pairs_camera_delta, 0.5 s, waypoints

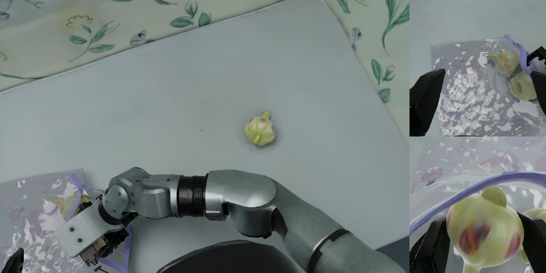R -206 185 649, -56 62 56, -63 -75 20, 55. L -301 167 511, 2 -56 83, 100 -3 -4, 82. Camera 713, 0 -32 -95

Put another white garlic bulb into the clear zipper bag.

R: position x=+1 y=+1 z=+2 rotation rx=+0.1 ry=+0.0 rz=-0.3 grip=+12 | L: position x=+0 y=+0 z=+0
